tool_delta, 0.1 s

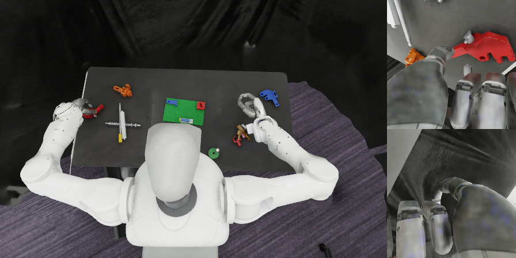R 239 1061 488, -85 22 48, -53 -32 -78, 0, tips -31 -95 187, -32 -99 188, -17 -77 100, 3 -78 93, 23 -84 83. L -529 1185 477, 31 95 6, -72 19 67, 35, tips -46 74 198, -45 118 199, -20 75 101, 1 77 96, 18 80 85. Camera 1240, 1 95 30, 100 -1 0

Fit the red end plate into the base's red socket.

R500498499501500500500t500500500 L501502499500500500501
